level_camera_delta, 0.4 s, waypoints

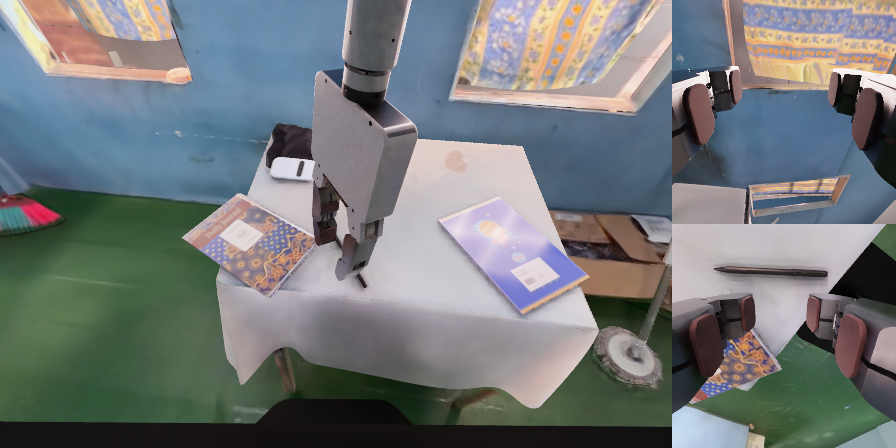R 1 451 313, -10 99 -5, 43 0 -90, 67. L -831 395 597, 26 -17 95, -5 -98 -17, 102. Base. Head 0 50. Camera 503, 0 76 65, 100 0 0

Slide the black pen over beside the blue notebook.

R495522505501500500498 L500500500500500500500 B500500500
